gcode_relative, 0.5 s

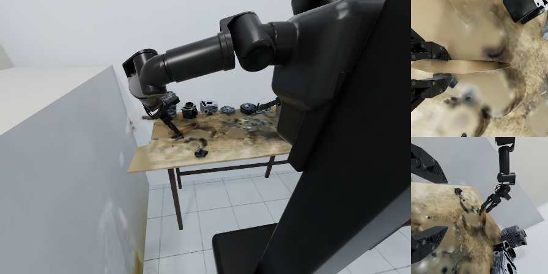R 359 -41 185, -3 94 -33, 84 -16 -53, 84. L 407 472 33, 20 -39 -90, -88 -47 0, 30. Camera -447 413 555, 82 -12 -55, -15 -99 0

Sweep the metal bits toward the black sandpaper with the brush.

T1 G91 G1 X0.0 Y0.0 Z0.0 A0.0 B0.0 C0.0 S85.2
T2 G91 G1 X-27.4 Y-11.4 Z0.6 A-0.2 B-0.1 C0.0 S19.1
